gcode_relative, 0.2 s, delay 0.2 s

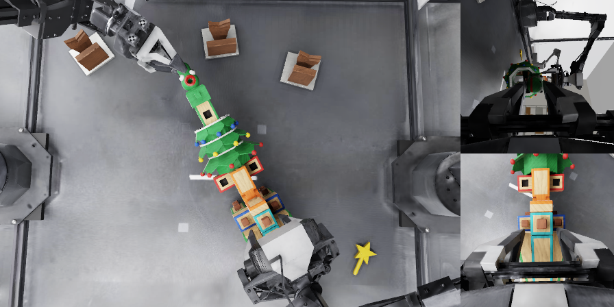R -82 -82 145, 50 30 -82, 50 -86 -1, 51. L 197 76 145, -51 -85 -9, -8 -6 100, 25. Camera -7 -11 712, 9 -1 -100, 2 -100 1

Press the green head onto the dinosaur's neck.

T1 G91 G1 X-5.7 Y-3.5 Z10.9 A0.0 B0.2 C0.0 S51.8
T2 G91 G1 X-8.8 Y-5.3 Z24.1 A0.0 B0.0 C0.0 S0.0
